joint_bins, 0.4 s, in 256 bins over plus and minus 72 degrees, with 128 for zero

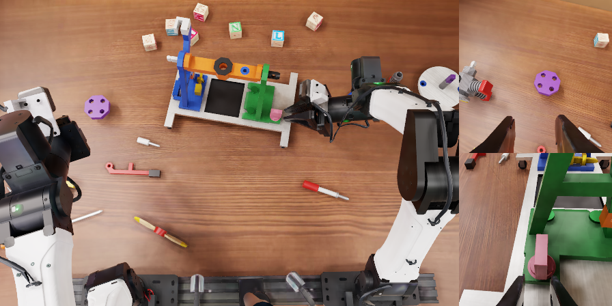R joints -1 121 69 -27 -63 -76, 384 -102 60, 9 89 -44, 99 -12 -4, 19. L joints 17 55 50 -33 0 -1, 297 346 241, 75 24 -61, 30 -95 0, 31. Camera 37 35 886, 30 0 -95, -1 -100 -1

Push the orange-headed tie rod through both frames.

128 128 127 129 128 128 47 128 128 128 128 128 128 86
